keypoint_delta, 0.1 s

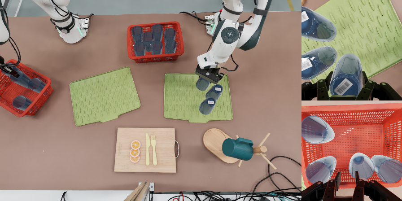R -784 859 491, 0 100 1, -87 0 49, 36. L 283 921 477, -2 100 -2, -84 0 54, 67. Camera 1040, -3 93 35, 100 3 0

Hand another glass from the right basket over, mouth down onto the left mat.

R497502501496500502504500497 L514506511539501481471500526
